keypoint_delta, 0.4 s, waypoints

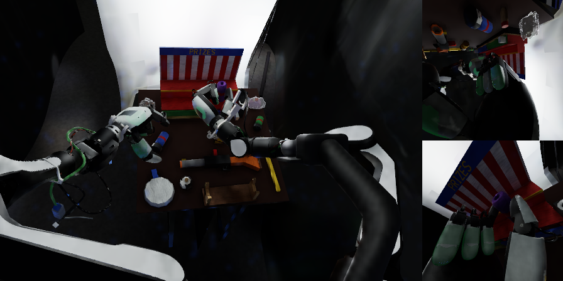R 123 671 646, 33 51 80, 92 0 -38, 30, tips 46 98 68, 47 45 73, 21 76 6, 35 73 -11, 48 72 -25. L -56 702 445, 89 44 -7, 11 -7 99, 97, tips 27 -131 74, 27 -7 78, 20 -73 13, 36 -71 1, 49 -73 -16. Camera 800, 11 83 55, 99 -13 0

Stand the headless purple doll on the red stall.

R501505500524501489470502511t500500500i500500500 L500500500
